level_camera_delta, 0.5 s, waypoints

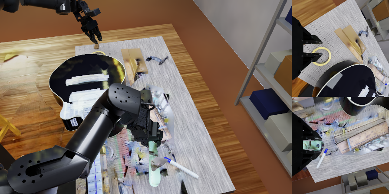R 26 729 435, 24 96 12, 97 -23 -9, 34. L -289 756 1155, 42 87 -27, -54 0 -84, 29. Camera 855, 0 74 68, 100 0 0

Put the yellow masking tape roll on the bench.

R476549489460471523466 L500500500500500500501
